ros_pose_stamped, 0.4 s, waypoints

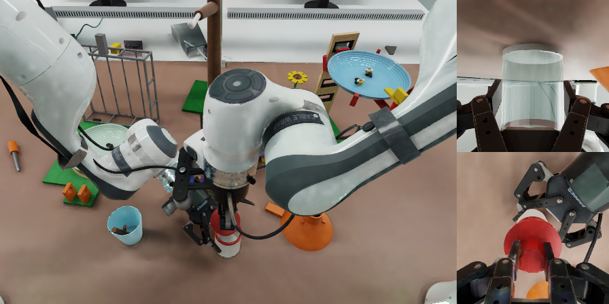R 169 -13 157, 1 1 -100, 100 0 1, 25. L 168 -22 42, -61 -62 -50, 72 -70 0, 64. Camera -134 6 728, 65 -4 -76, -2 -100 3
right_pose: {position: {x: 0.1694, y: -0.0132, z: 0.1569}, orientation: {x: -0.708, y: -0.706, z: -0.010, w: 0.001}}
right_gripper: {position: 0.0245}
left_pose: {position: {x: 0.1679, y: -0.0224, z: 0.0417}, orientation: {x: 0.797, y: 0.338, z: -0.462, w: 0.193}}
left_gripper: {position: 0.0642}

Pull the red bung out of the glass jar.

right_pose: {position: {x: 0.1699, y: -0.0217, z: 0.1633}, orientation: {x: -0.702, y: -0.712, z: -0.001, w: -0.001}}
right_gripper: {position: 0.0000}
left_pose: {position: {x: 0.1679, y: -0.0224, z: 0.0417}, orientation: {x: 0.796, y: 0.339, z: -0.462, w: 0.194}}
left_gripper: {position: 0.0233}
